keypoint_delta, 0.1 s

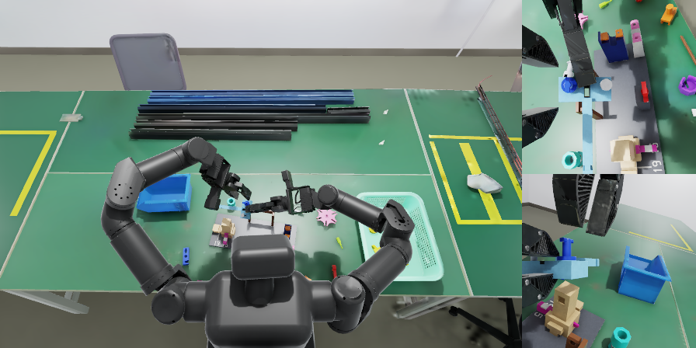R -52 1157 567, -90 43 4, 42 86 30, 20. L -79 1099 597, 37 93 4, -89 34 30, 49. Camera 1384, 0 84 54, 100 1 0

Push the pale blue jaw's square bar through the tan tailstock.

R500500500508517506491483494 L499501500495501502503498499
